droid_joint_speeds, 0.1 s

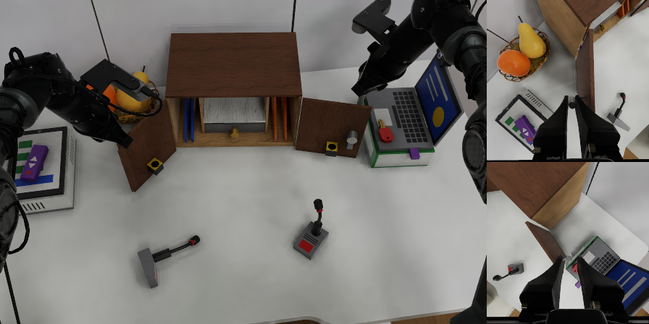R joints -4 115 -104 13 67 -44, 472 -274 193, 27 21 -94, 62 -78 0, 24. L joints -6 114 -92 -14 56 45, 451 190 157, 24 -25 -94, -72 -69 0, 11. Camera -125 36 869, 56 -8 -83, -14 -99 0

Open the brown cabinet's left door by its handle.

[0.00, 0.00, 0.00, 0.00, 0.00, 0.00, 0.76, 0.18, 0.63, -1.05, -0.23, 0.40, 0.41, 0.94]
